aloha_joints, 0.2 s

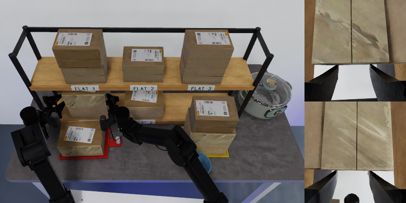R joints 53 134 97 36 22 -89, 464 181 173, 86 51 -6, 7 0 100, 51. L joints 31 103 49 54 57 91, 455 397 175, 89 -46 -6, -6 0 -100, 48. Camera -246 -16 1084, 61 -1 -79, 2 -100 2
[0.546, 1.792, 0.850, 0.948, 1.001, 1.583, 0.53, 0.925, 2.343, 1.693, 0.632, 0.380, -1.558, 0.56]

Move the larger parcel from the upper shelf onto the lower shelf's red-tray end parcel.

[0.555, 1.803, 0.858, 0.936, 1.013, 1.591, 0.54, 0.924, 2.336, 1.674, 0.646, 0.385, -1.558, 0.55]
